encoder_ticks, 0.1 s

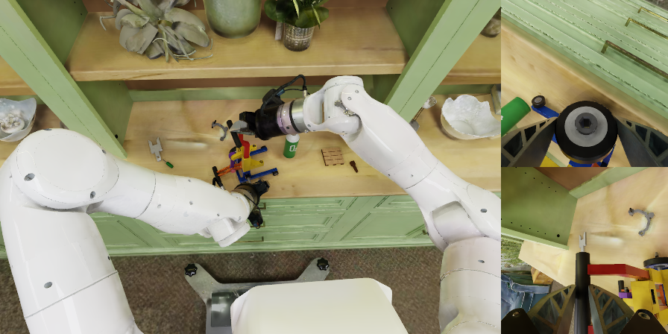R joints -26 -54 32 -88 144 43 -39, 530 73 220, 28 76 -59, 20 -65 -74, 15. L joints -22 -68 56 -119 -3 38 -13, 451 30 33, 58 -26 -78, -27 84 -48, 56. Camera 85 53 809, 50 -2 -87, -5 -100 0
1747,1428,2414,1049,3689,2537,1604,15,1800,1269,2688,693,2017,2480,1899,56

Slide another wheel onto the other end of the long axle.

1746,1428,2415,1048,3687,2537,1605,0,1800,1270,2690,708,2018,2466,1899,14
